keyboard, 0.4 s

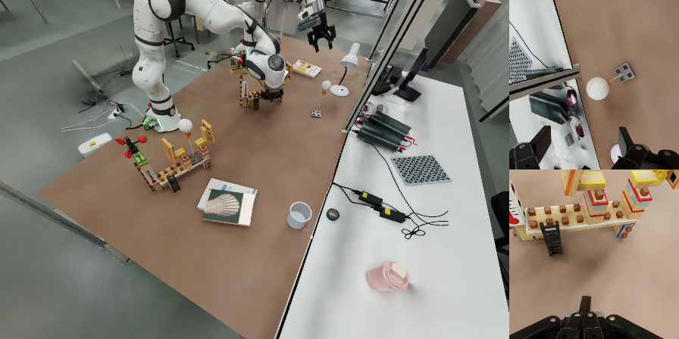R 137 690 1022, 8 84 53, 97 -19 14, 0. L 403 469 1172, 45 87 -22, -63 48 61, 78. Camera 860, 5 80 60, 100 -6 0

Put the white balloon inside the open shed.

R> x1 L> d16 f45 s15 i13 e16 l10
